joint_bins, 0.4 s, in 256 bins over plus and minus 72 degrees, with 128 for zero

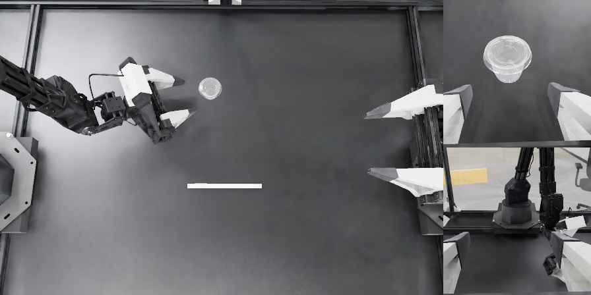R joints 0 -57 68 1 -15 -2, -4 -183 326, 0 100 7, 100 0 2, 65. L joints 26 25 55 2 -57 0, 179 82 37, 38 -84 -38, -91 -40 -1, 62. Camera -151 7 812, 28 0 -96, 0 -100 0

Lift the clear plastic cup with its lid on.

128 128 128 128 128 128 253 128 137 113 128 134 128 210
